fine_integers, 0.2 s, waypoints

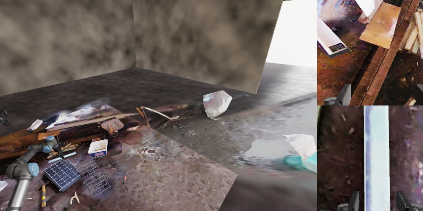R 679 140 16, 20 -6 -98, -27 -96 1, 55. L 376 535 441, 48 1 -87, 0 -100 -2, 87. Camera 373 -1721 1436, 66 60 -44, 67 -74 0
67858,14001,1643,30599,-4142,3166,5520,37644,53518,44074,-30282,123,-7829,8742

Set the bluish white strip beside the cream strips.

67928,14070,5564,30629,-4151,3198,5550,37645,53519,44076,-30282,123,-7829,8745
